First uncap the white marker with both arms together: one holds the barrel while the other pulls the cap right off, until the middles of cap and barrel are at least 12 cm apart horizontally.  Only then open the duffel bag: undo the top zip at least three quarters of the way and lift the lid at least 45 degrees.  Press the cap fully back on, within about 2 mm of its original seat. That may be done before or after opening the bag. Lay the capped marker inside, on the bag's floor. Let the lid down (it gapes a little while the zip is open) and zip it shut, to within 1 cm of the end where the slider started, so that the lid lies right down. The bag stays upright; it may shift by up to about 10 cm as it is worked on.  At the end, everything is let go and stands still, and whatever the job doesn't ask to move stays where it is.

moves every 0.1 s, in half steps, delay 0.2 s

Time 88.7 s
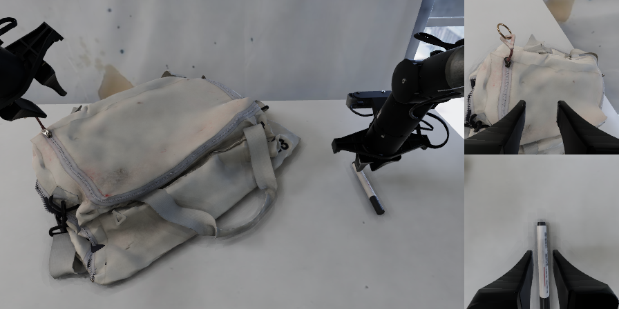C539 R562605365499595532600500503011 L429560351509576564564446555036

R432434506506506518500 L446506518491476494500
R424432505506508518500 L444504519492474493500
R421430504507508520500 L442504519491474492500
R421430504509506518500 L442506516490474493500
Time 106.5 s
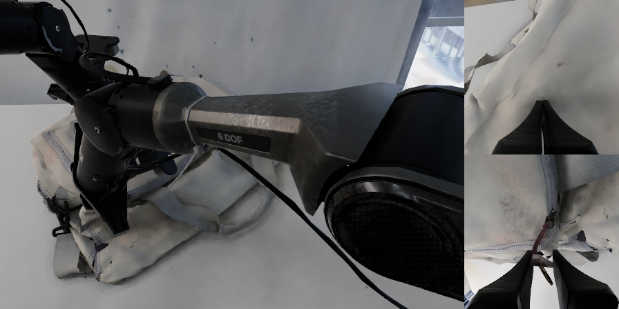C539 R446592330454583532542552425021 L445582372511586550597500478000

R542464509500504507490 L499522488491500502500
R539468518502502506490 L499524488491500502500
R540468527502502506490 L498526487491500502500
R544476532502500506490 L499526488491500502500
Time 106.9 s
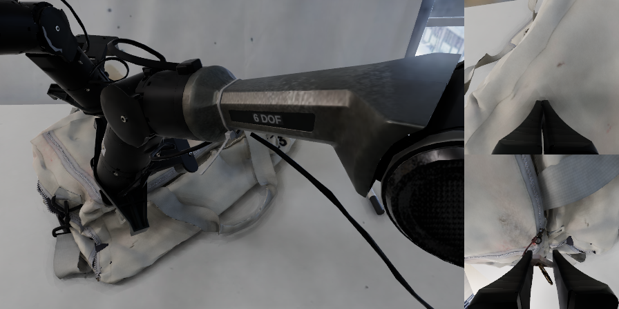C539 R454590330455584531540550423021 L445582372511586550597500478000

R548482537503500508490 L497522490492500503500
R548494541505500506490 L496524488492500503500
R550504543506500505490 L496528488492500503500
R549508548508496501490 L496526488492500503500
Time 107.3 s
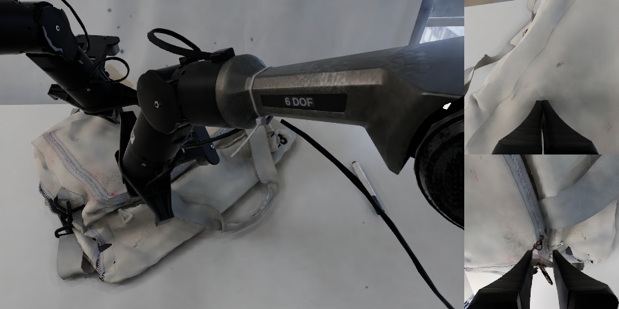C539 R461590334455584530540549423021 L445582372512586550597500478000

R548510554513494498490 L496522491492500503500
R550502560515490494490 L494526489492500503500
R554500565517488490490 L493528488492500503500
R556492565519482486490 L494526489492500503500
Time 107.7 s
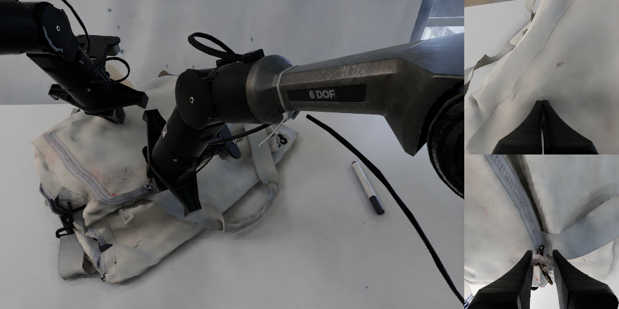C539 R468593340455583532543552426021 L446582372512586550597500478000

R556482565523478480490 L494522489492500503500
R554476559524474479490 L494524489492500503500
R552474556525474476490 L494528489492500503500
R552474556526472475490 L494526489491500504500
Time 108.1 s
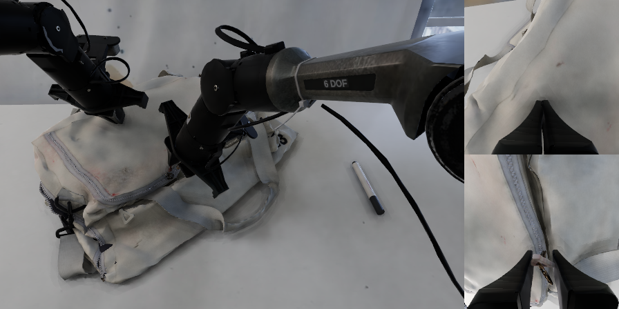C539 R476593349458584535555554437021 L446582372512586550597500478000

R549474556527472472490 L494522489492500503500
R548472554527472472490 L494526489492500503500
R547472552527472472490 L494528489492500503500
R544472549528472474490 L494524489492500503500
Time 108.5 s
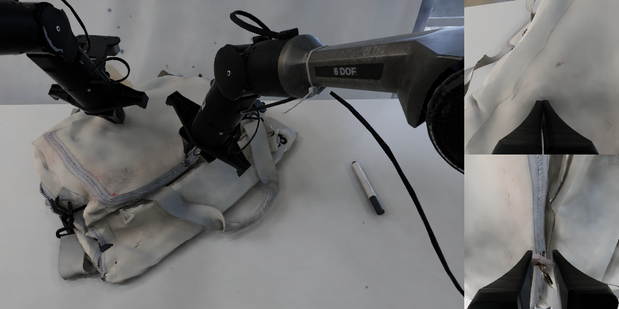C539 R482591356463585538572552454021 L446582372512586550597500478000

R543472548526470475490 L494522489492500503500
R547470550525472474490 L494526489491500504500
R551466554525472474490 L493528488491500504500
R558464561522474473490 L494524489492500503500
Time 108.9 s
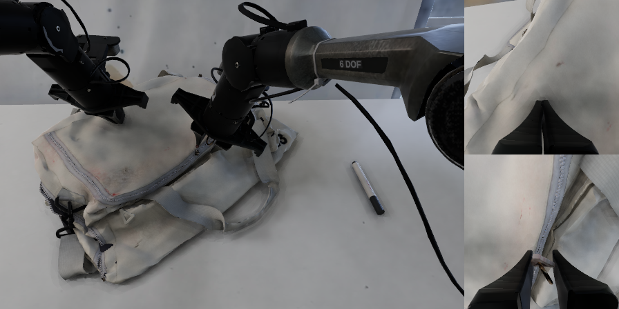C539 R487589362468585542585545475021 L446582372512586550597500478000

R563462568521474474490 L496522491492500503500
R568460571521474474490 L494526489492500503500
R570458570521474474490 L493528488492500503500
R570460570519476476490 L494524489492500503500
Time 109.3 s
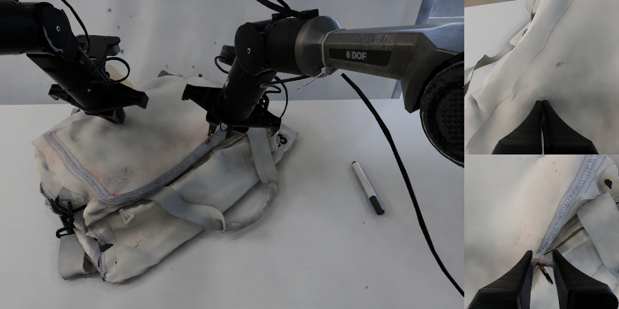C539 R494586369472585545594534494021 L446582372512586550597500478000

R568462571519478476490 L494522489491500504500
R568472574516482478490 L494526489491500504500
R568478574514488482490 L493528488491500504500
R567482572512496489490 L494524489492500503500
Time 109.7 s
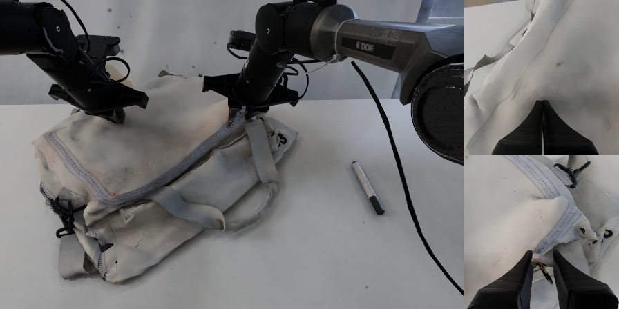C539 R502583379476585547597522510021 L446582372512586550597500478000

R563482570511504494490 L494522489491500504500
R544478572516506501490 L496526488490500503500
R525476574521506504490 L495528486491500502500
R495478566526502508490 L494524489491500504500
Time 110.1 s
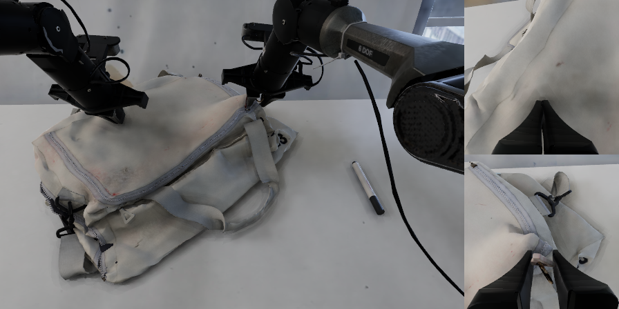C539 R510583390479584550598516514021 L446582372512586550597500478000

R472480559529498508490 L494522489491500504500
R450480550531494512490 L494526489491500504500
R437482540530492510490 L493526488491500504500
R446480528524492509490 L493526488491500504500
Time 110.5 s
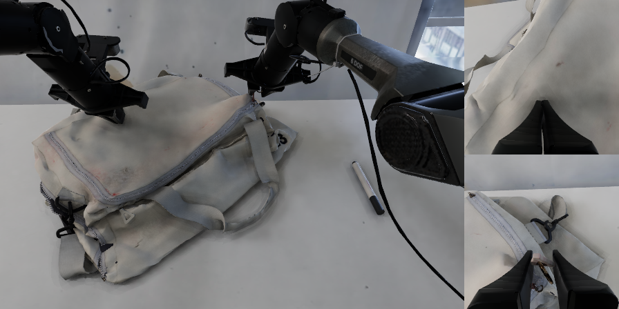C539 R510582399477578559597517515021 L446582372512586550597500477000

R452480526524494509490 L496520491492500503500
R460480527524496509490 L495514494492500503500
R467482530524496509490 L496510495491500504500
R472486526519496508490 L496508498491500504500
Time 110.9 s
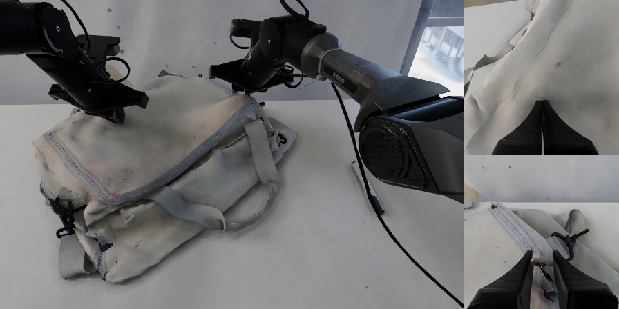C539 R502582403472569566596519521021 L446582372512586550597500477000

R480490517514498505490 L496504498492500503500
R487488510508498504490 L495502496494500502500
R492486506508498504490 L495496496
R492488503505498504490 L496492498
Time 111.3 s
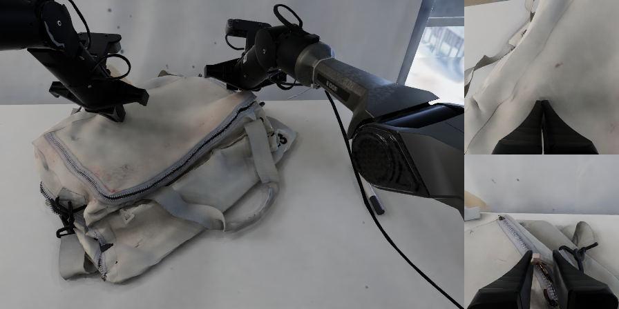C539 R499582407470564571595520523021 L446581372512587548597500477000

R492490503 L498490497
R494488502 L498494497
R494488502 L496500495
R494488502 L496502495
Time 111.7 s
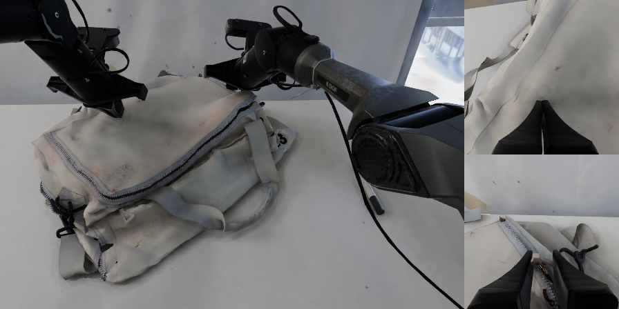C539 R499582407470563572595520523021 L446579373512587548597499477000

R494488502 L496504495
R494488502 L496504495
R494490502 L496506495
R496494501 L496504495
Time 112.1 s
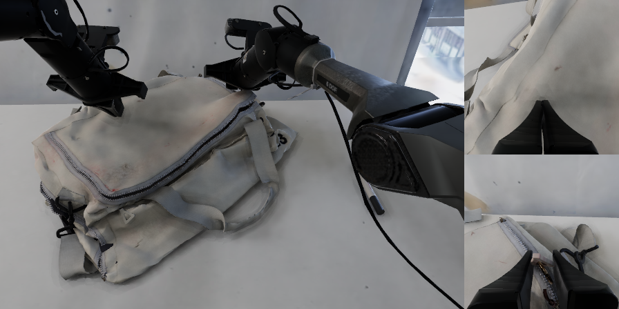C539 R499582407469562572595520524021 L446578372512587548597499477000

R496496501 L498504497
L498504497
L497504500
L496504498
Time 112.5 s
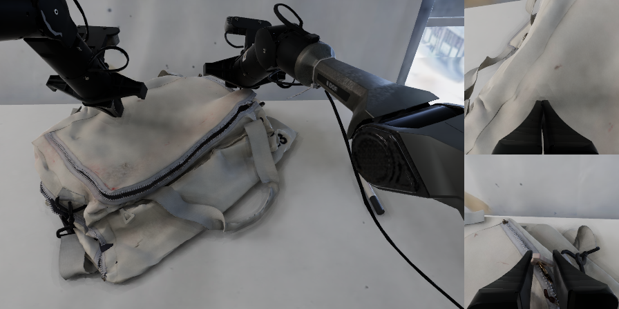C539 R498581407469562572595520524021 L446578372512587547597499477000

L498504497
L498504497
L498504497
R498500501501502502518 L489496478506508511538
R498500501500502500518 L481486462514518519538
R500500500500500500514 L478480447521524524527
R502504499 L479476446526528525508
R503508498 L482478443526530525500
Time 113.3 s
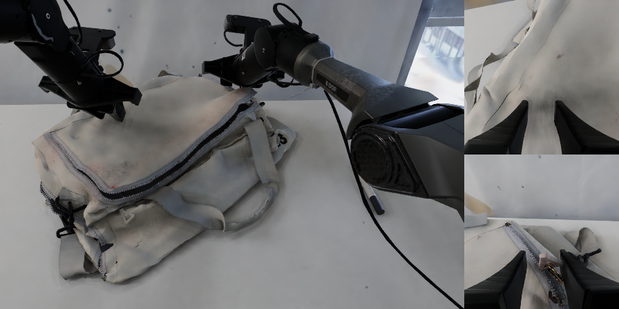C539 R498580408468560573595521524037 L443577368509586549596505473034

R503508498 L488482441526532525500
R507480490 L494484445526534525500
R513452480 L500488450525534524500
R515432474 L508490457525536524500
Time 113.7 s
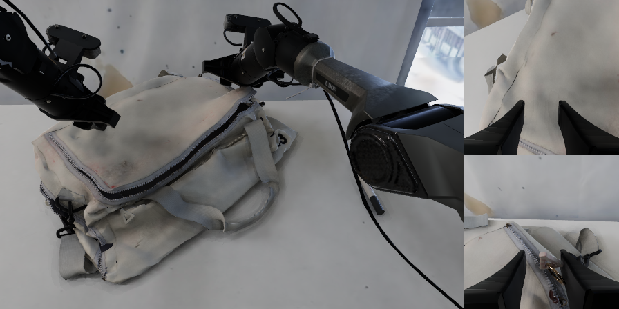C539 R498579408468560573595521524037 L439574358507580560589522461038

R516418468 L512492463524536522500
R524446449496494488515 L514494469523532520500
R532478429494488479515 L515494474520530517500
R535502426494486475507 L513494478518524514500
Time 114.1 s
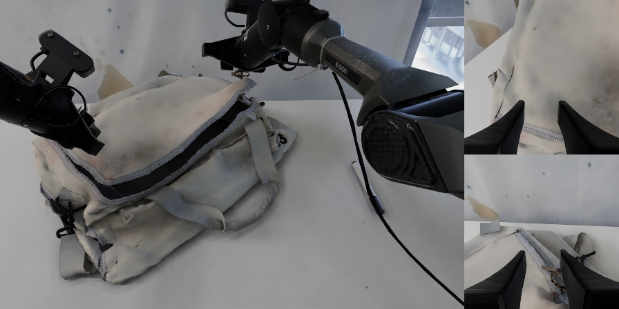C539 R499569404468560573595520525041 L440573351510573568577538449038

R536512425495486476500 L512496476516524515500
R538512424496486478500 L514496475517522512500
R541512422496486478500 L512498473518522514500
R551514432496490481500 L512498473518522514500
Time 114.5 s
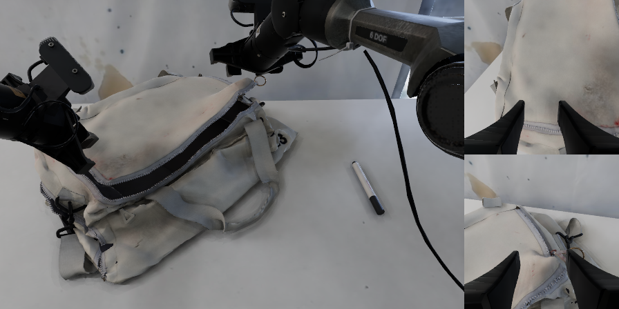C539 R504568392470567568594510532052 L441572347513567573565550443038

R564520442496496485500 L511498472518522514500
R568522451496500488500 L511496472518522514500
R579528466496508491500 L510496473518520514500
R586530475495512494500 L508498471518520514500
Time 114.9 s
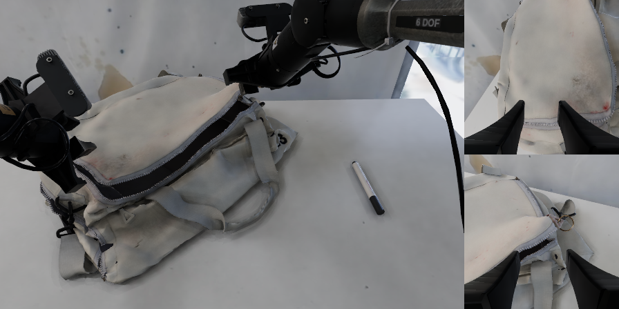C539 R510571380473572564593502538052 L442572342517561577554560441038

R593532480495514496500 L508498471518520514500
R572522486496512498500 L509498478514516512500
R570522483496512498500 L509498478514516512500
R573524478496514498500 L508498474515516514500
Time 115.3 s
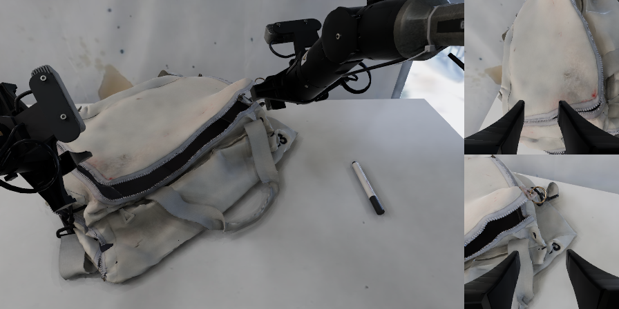C539 R522576376478574563595500533052 L442571338520555581544569442038

R584532472495516496500 L509500468516518515500
R569524478496512498500 L508500477514514512500
R568524474496512498500 L508500477513512510500
R572526469496514498500 L505498474516512511500
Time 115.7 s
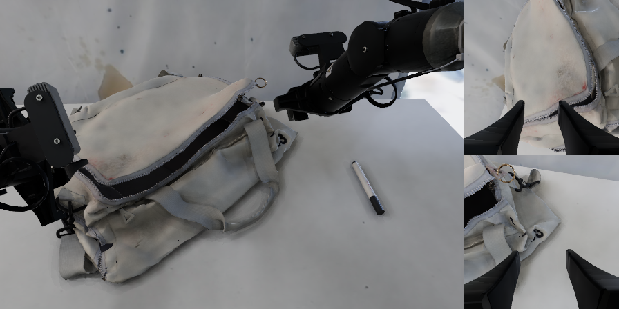C539 R532580372483576562596501526052 L442571334523550583533577445038

R581532462493516498500 L504500469517514512500
R566524471494512499500 L505500476512510509500
R563524468494512499500 L506502481513512510500
R567528460496514498500 L505504484515512514500
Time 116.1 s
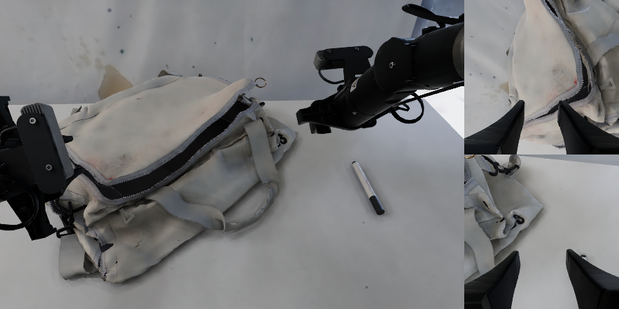C539 R542585368487578561598500520052 L443571330525545586524583449038

R576532451493516498500 L504508482519514516500
R558526461496512498500 L502506486514512512500
R556524461496512498500 L502508493513512510500
R553522460496512498500 L504512499511512512500
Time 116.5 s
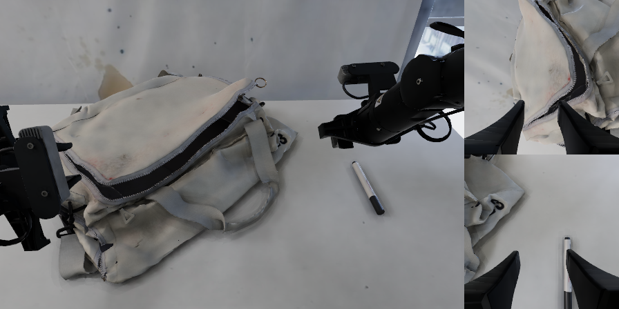C539 R552589362492580560599501513052 L443572328528540587515588455038

R553522460494512499500 L506518501510512510500
R547520462494512499500 L506520501507510510500
R540518467496510498500 L504518499506508508500
R534514472497508500500 L504516499505508506500
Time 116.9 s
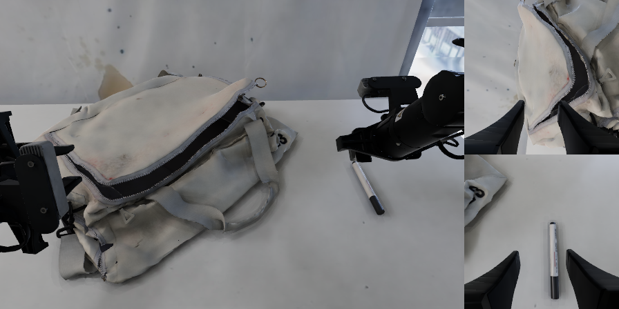C539 R559592357495581559600500507052 L443572328531536588508592461038

R526510481 L506520498505510506500
R518504487 L509524498505512506500
R510502490 L510526497506514508500
R510502490 L510526497506514508500
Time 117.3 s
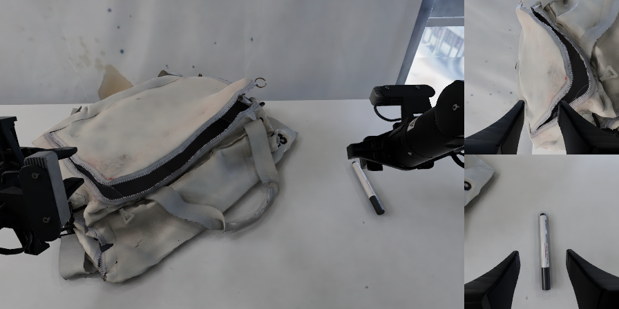C539 R562594354497581558600500504052 L443574329533533588503593464038

R510504490 L510524497506514508500
R510504490 L509522496505512506500
R510504490 L508518494502508503500
R510504490 L505514494
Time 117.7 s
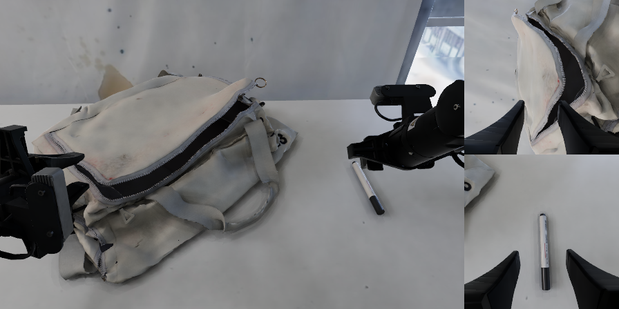C539 R562594354497581558600501504052 L444577329537531588496595468038

R510504490 L504510495
R508502491 L502510493
R506502495 L502510493
R503502498 L502510493
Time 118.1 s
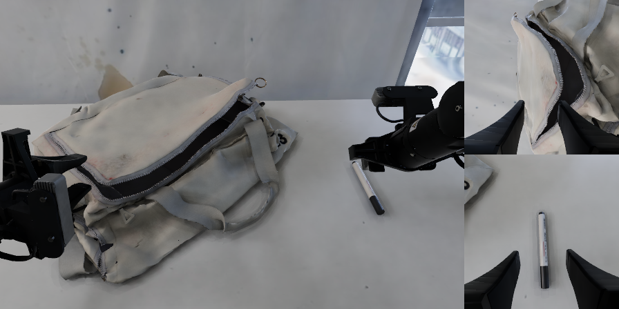C539 R563594353498582558600501503052 L445578329539530587495595470038

L502510493
L504510495
L504510495
L504510495
L504508495
L504508495
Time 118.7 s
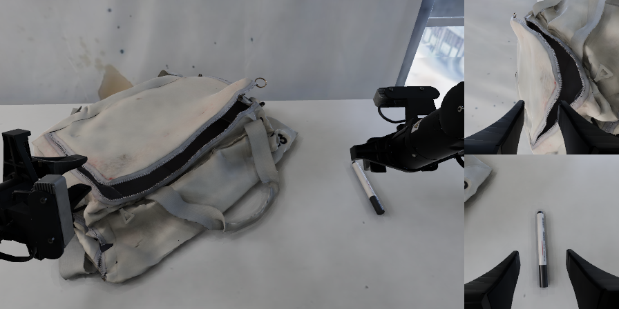C539 R563594353498582558600500503052 L445578329539530587494595470038

L502508496
L502506496
L502508496
L502506496
L502506496
L502508496
L502506496
L502506496
R498524517499500498485 L511520504
R498548534500498497485 L518532514499498498500
R497554540500498497492 L519532518
R494560539 L520524530
R492562536 L523520540
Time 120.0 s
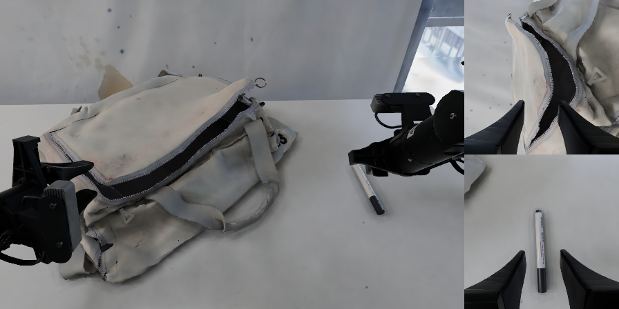C539 R564599355499582557600500503038 L446582330539532587494595468038

R490558527 L522506543501496494490
R492552519 L518494541500494490490
R492540513502500499500 L510468530494492479495
R492536509 L504454519489488468500
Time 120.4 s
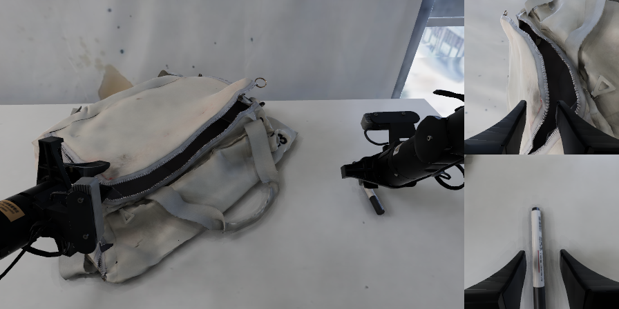C539 R565609359499582557600499503037 L449584336538530587496595469031

R491524504 L498440514486486461500
R490514503 L497428512486486458500
R490508500500500500463 L494426515488486457500
R490510500497500500463 L489428518488486457500
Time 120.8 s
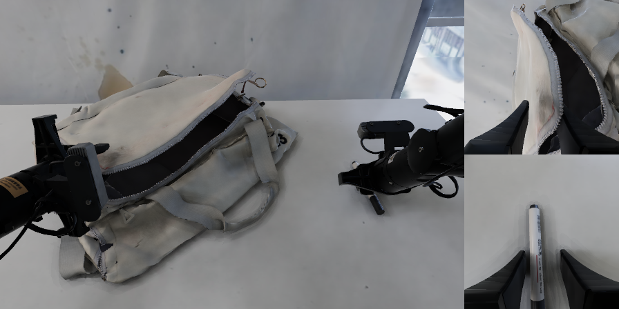C539 R565613360500581558600498503037 L450577339536529589513592464029

R492510499497498500479 L484430522488486457500
R490510497497498500489 L481430524488488457500
R490510497497498500489 L475434526488488457500
R490510497497500500489 L472436529488488457500
